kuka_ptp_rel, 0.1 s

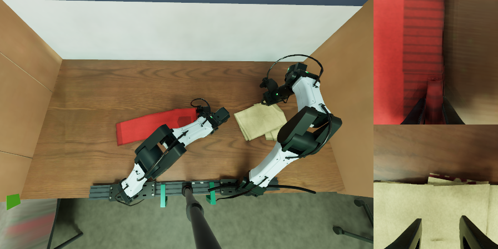R joints -23 125 104 -62 -6 -43, 418 -422 94, 12 5 -99, 32 -95 -1, 32. L joints -55 126 88 -39 -16 -56, 313 -89 22, 34 1 -94, 7 -100 2, 12. Camera 65 30 785, 32 -4 -95, -3 -100 4

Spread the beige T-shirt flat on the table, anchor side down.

R: PTP_REL {A1 0.12, A2 -0.94, A3 -1.41, A4 0.56, A5 -0.02, A6 0.03}
R: GRIP(32.6)
L: PTP_REL {A1 0.30, A2 -2.00, A3 0.06, A4 -1.06, A5 0.58, A6 0.07}
L: GRIP(0.0)
